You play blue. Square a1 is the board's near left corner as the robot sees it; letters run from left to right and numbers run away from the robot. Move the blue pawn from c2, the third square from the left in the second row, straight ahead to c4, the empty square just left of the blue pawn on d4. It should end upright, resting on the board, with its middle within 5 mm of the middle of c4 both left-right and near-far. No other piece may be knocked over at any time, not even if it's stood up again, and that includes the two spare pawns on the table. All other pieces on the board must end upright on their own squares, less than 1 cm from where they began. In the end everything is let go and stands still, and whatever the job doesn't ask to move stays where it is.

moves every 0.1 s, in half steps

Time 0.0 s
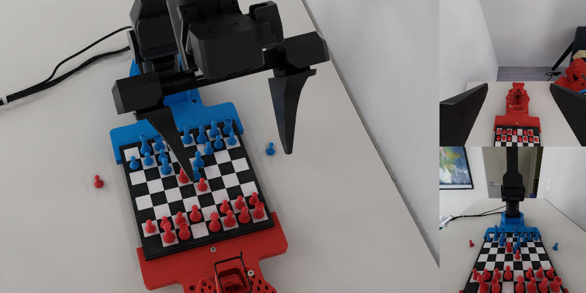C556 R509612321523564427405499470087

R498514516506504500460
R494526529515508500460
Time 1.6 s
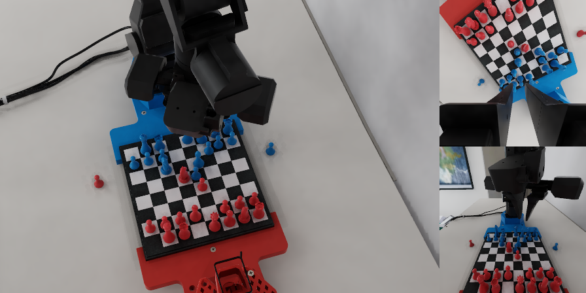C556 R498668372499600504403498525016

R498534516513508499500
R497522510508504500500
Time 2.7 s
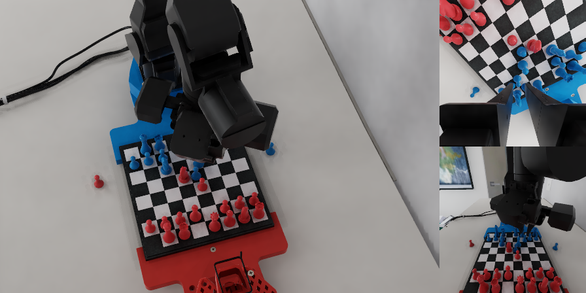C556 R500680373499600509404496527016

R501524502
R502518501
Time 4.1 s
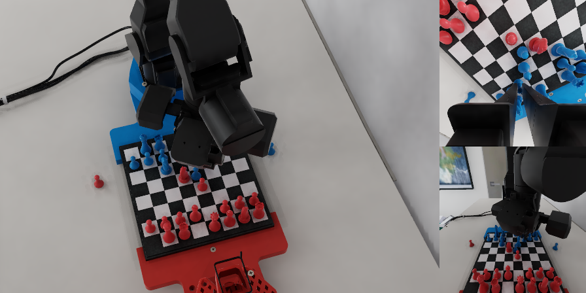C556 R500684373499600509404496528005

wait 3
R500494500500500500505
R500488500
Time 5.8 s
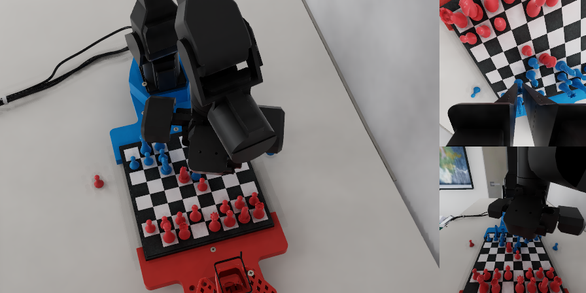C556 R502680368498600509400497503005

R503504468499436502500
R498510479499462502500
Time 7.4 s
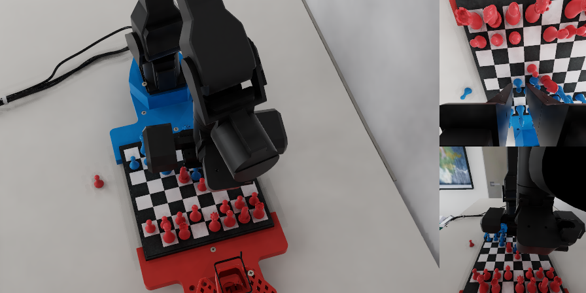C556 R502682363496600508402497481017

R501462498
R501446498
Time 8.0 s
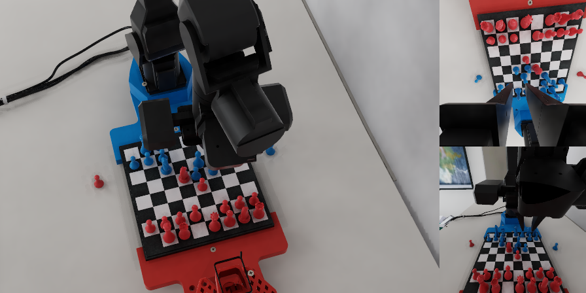C556 R503668363495600509402497481017

R501482498
R500494500
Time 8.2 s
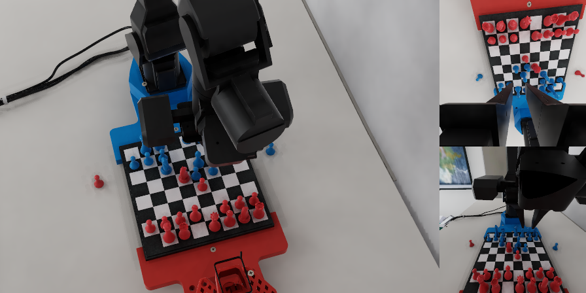C556 R503667363495600509402497481017

hold
hold
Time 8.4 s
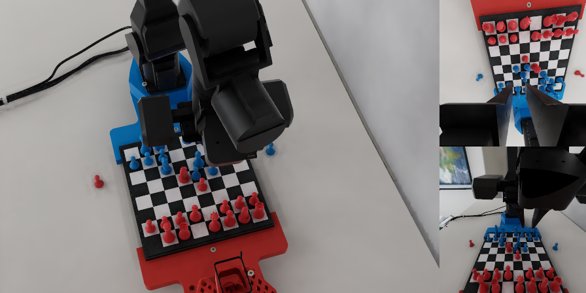C556 R503667363495600508402497481017

hold
hold
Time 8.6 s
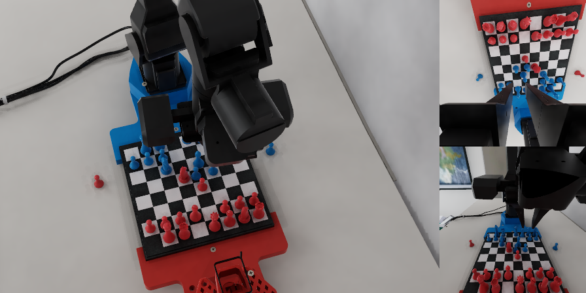C556 R503667363495600508402497481017

hold
hold
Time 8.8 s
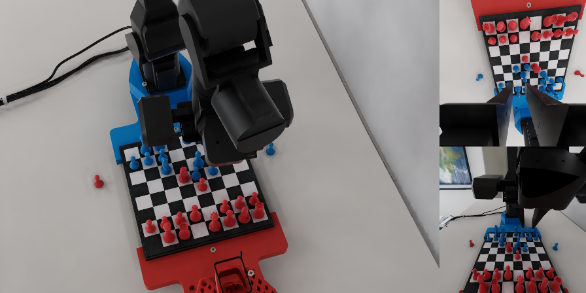C556 R503667363495600508402497481017

hold
hold
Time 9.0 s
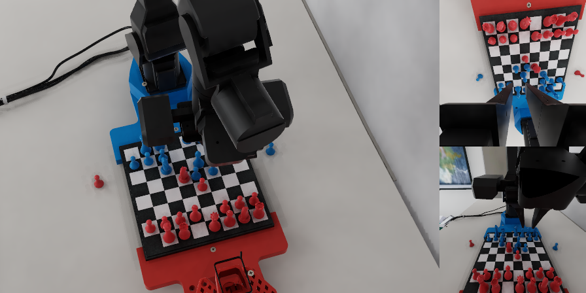C556 R503667363495600508402497481017

hold
hold
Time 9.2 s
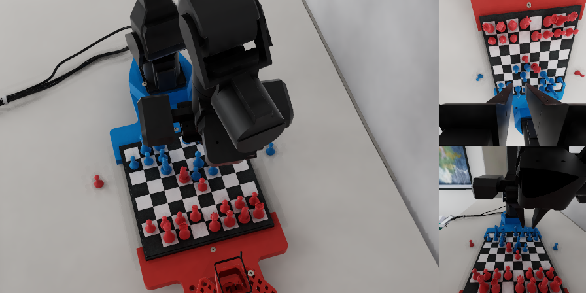C556 R503667363495600508402497481017

hold
hold
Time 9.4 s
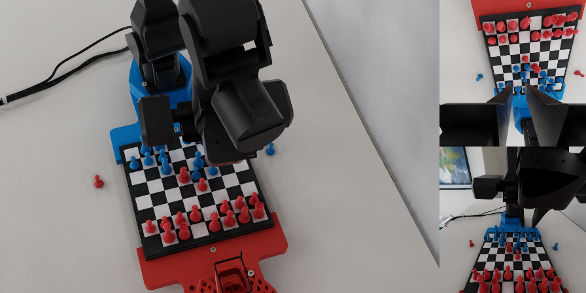C556 R503667363495600508402497481017

done
